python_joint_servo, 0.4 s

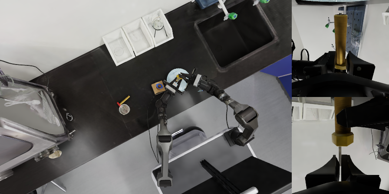R joints 8 127 -79 -42 -47 32, 574 -110 193, 79 61 -3, -61 79 2, 2. L joints -26 159 -122 48 -52 -40, 563 -105 126, 47 -87 11, 88 47 0, 20. Camera 461 208 1237, 8 -4 -100, -45 -89 0
right.servo_j([0.141, 2.213, -1.379, -0.728, -0.827, 0.552])
right.gripper.move(0.002)
left.servo_j([-0.450, 2.777, -2.134, 0.835, -0.901, -0.696])
left.gripper.move(0.020)

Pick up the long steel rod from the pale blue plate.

right.servo_j([0.137, 2.095, -1.435, -0.864, -0.753, 0.715])
right.gripper.move(0.000)
left.gripper.move(0.000)
